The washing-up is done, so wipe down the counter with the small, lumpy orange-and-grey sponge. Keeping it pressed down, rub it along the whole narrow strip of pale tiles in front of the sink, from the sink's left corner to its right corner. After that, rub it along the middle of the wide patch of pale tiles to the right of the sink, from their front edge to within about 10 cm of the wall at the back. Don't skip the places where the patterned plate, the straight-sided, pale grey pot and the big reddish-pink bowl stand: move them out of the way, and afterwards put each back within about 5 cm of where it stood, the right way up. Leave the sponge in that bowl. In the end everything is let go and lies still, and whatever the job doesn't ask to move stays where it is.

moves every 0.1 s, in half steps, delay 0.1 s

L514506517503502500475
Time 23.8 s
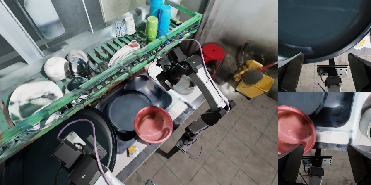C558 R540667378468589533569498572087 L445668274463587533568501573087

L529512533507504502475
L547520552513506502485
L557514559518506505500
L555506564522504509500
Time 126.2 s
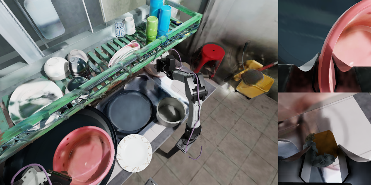C558 R539716459467541585594505534048 L417671261450565557558477578019

R490460440520488500500 L532506519501520499490
R482430440527484505500 L542508524501522499490
R476410446534482507500 L549506528503524497490
R476414446534480507500 L553504530501524499490
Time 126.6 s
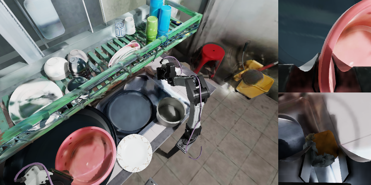C558 R539724445463548580592507539048 L418672262453565559563478574019

R476426440531478504500 L553500530503526500490
R480432464528484504500 L546498522501520499490
R478430463528484504500 L545500521503520497490
R477428456528482504500 L546502522503520497490
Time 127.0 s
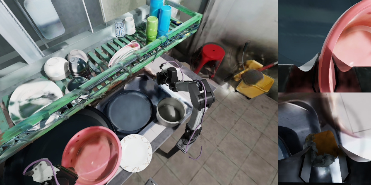C558 R536723433454546576587508548048 L423672265458565563569478569019

R476432437527480502500 L552502525503524497490
R478430460527484502500 L548502521503520497490
R477428461525484503500 L548502521503520497490
R477430456525484503500 L549504522503520497490
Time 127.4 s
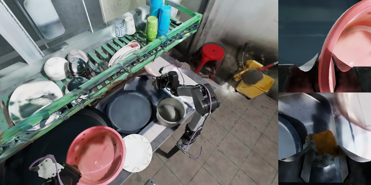C558 R534721422446545572582508557048 L427672268463565566575479563019

R478434436523480503500 L555504525502524496490
R479438454521484502500 L548502521503520494490
R479438454518486502500 L546502520503520494490
R480446444516486499500 L549502520504520496490
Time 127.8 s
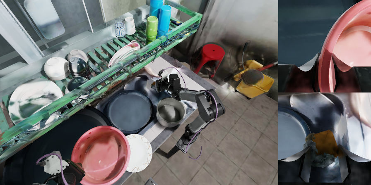C558 R530716413439540568576507565048 L430673270468565569579479557019

R479450426511482497500 L555502523504522496490
R486456447511486497500 L549502520504518496490
R486454450510488499500 L548502518503518494490
R484456443509488497500 L548504518503518494490
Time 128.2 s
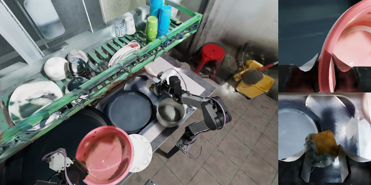C558 R526710403432538563570506572048 L434673272473565571583479551019

R479450426507486496500 L549504520503520494490
R487454446509490497500 L545504515503516494490
R490454452509492497500 L542502512503514494490
R490456449507492496500 L542502512503514494490
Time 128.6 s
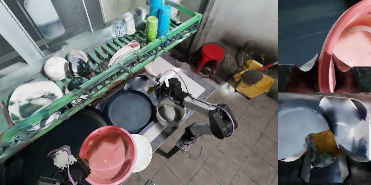C558 R522705393427538556563505578048 L437674274477565572586479546019

R482446437507488496500 L544504514503514494490
R490446457510494499500 L539502512503512492490
R491436467511498497500 L537502509503510492490
R487424469513498499500 L535502508503510492490
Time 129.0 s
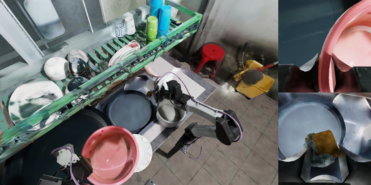C558 R518702382422541548555506583048 L439674276480565573588480543019

R478408457514496500500 L534502509503510494490
R486416474514500503500 L534500509503510494490
R491418476513502505500 L531500506503508494490
R491420473510502502500 L530500505504506493490
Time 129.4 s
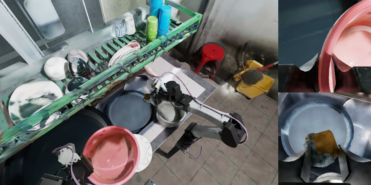C558 R514695373419541541547505588048 L440674276481565573589480541019

R483408461510500502500 L530500505504506493490
R488414476511504506500 L530500505503506492490
R491414476511504506500 L527500505503506492490
R492420472510506504500 L527500505502506493490
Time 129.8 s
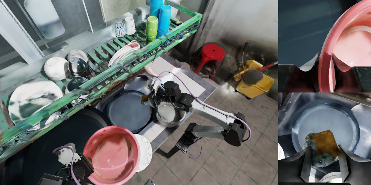C558 R509687365417542536541504591048 L440674276481565574589480540019

R484408460510502504500 L527500505503506494490
R491416476511504506500 L525500503503506494490
R492418477510506507500 L525500503503504494490
R491424473508506506500 L525500503504504493490
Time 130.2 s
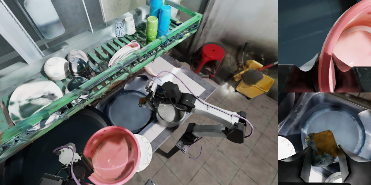C558 R505679357415542530535504594048 L441674276482565574589480540019

R483414459508502506500 L525500503504504493490
R486424477508504506500 L525500503504504493490
R486430480507506504500 L525500503502504493490
R486436474507506502500 L525500503502504493490
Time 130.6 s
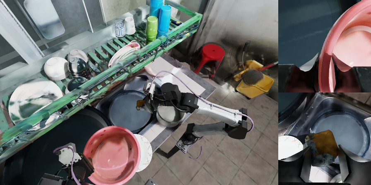C558 R502671348413542525529503596048 L441674276482565574589479540019

R480426458507502504500 L523500503503504494490
R488432476507504507500 L520500503503504494490
R488434478507506507500 L520500503503504494490
R485436473507506504500 L517500503502504496490
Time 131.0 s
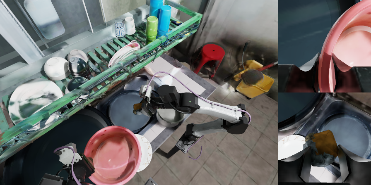C558 R498665339412543519522503597048 L442674276482565574589479540019

R474428456508500506500 L517500503502504496490
R482436473507504507500 L518500502502504496490
R485440476505506509500 L518500502502504496490
R482442470507506507500 L517500503502504496490
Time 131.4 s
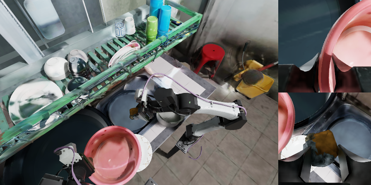C558 R493660330411544513515502599048 L442674277483565574589479540019

R474434453505502509500 L518500502502504496490
R481440471505504509500 L517500503502502496490
R482446473505506509500 L518500502500504494490
R480450467504504507500 L518500502502502493490
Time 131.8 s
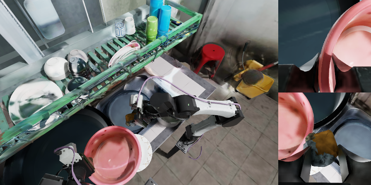C558 R489655320411545507509502600048 L442674277483565574589479539019

R470446448505500509500 L517500503502502493490
R478452468504504510500 L517500503
R480456470504504510500 L517500503
R477458464504504510500 L517500503
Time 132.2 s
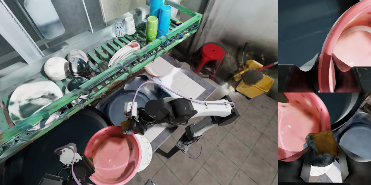C558 R484653309411546501502501600048 L442674276483565574589479539019

R467454445504500510500 L517500503
R474460461504502510500 L517500503
R474464467503504509500 L514500503
R473464463503504509500 L511500503
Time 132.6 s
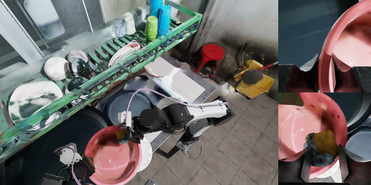C558 R480652299412547495494501600048 L442674277484565574589478539019

R465458445503500511500 L507500502
R473464463503502511500 L506500500
R471472464503504509500 L504500502
R467474462503504509500 L504500502
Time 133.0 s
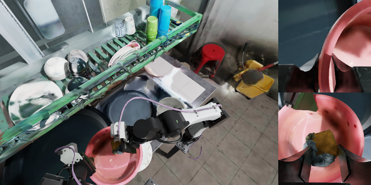C558 R475652288413548489488501599048 L443674277484565575589477539019

R456472445503500511500
R468476464503502511500
R476502490503508511500
R481520507501512513500
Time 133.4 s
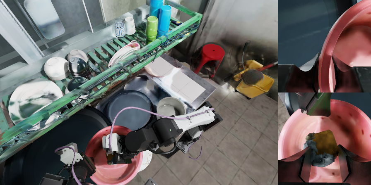C558 R471654279415550485482500598048 L443674277484565575589477538019

R483536511500512514500
R486530514498512518500
R486480514494512528500
R484450512492512535500
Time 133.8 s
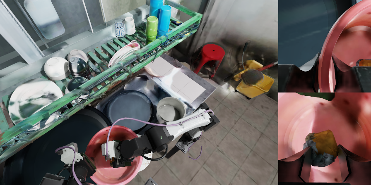C558 R471673278420558487482498598048 L443674277485565575589477538019

R481440512491512537500
R486450514492512532500
R486462514494512528500
R486456514495512527500
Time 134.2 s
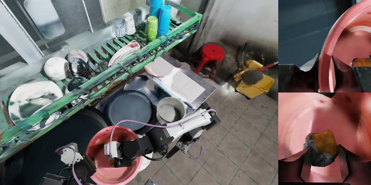C558 R470675278417554486483499598048 L444674277485565575589477538019

R487458515497512525500
R487462515497512523500
R488466517498512521500
R491468517500512520500
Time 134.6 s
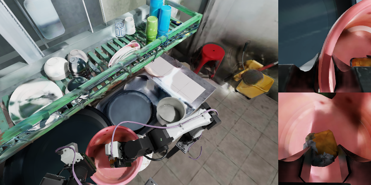C558 R470676278416551485483500598048 L444674277485565575589476538019

R492472518500512517500
R494478520501512516500
R494484520501512516500
R494484520501512513500
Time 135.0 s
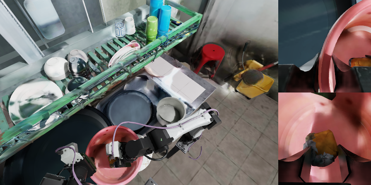C558 R469676278414549484483501598048 L444674277485565575589476538020

R494482520503512511500
R495482518503512511500
R495482518503512511500
R495480518503512511500
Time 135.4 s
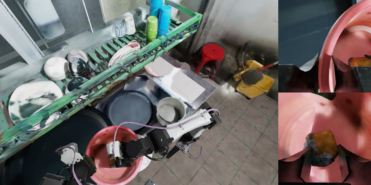C558 R469677278414548484483501599048 L444674277485565575589476538020

R497480520503512509500
R497480520503512509500
R497480520503512509500
R497480520503512509500
R497480520503512509500
R497480520503512509500
R497480520503510509500
R498480518503508509500
